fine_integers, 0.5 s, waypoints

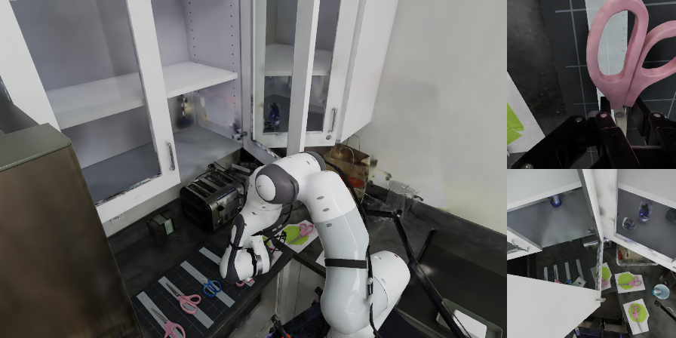R 519 83 29, 32 6 -95, -20 98 -1, 28. Camera -211 460 1067, 71 -46 -54, -55 -84 0
51857,8277,2927,-2823,28000,368,2771

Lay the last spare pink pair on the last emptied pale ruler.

52762,7794,1844,-2329,27790,307,1
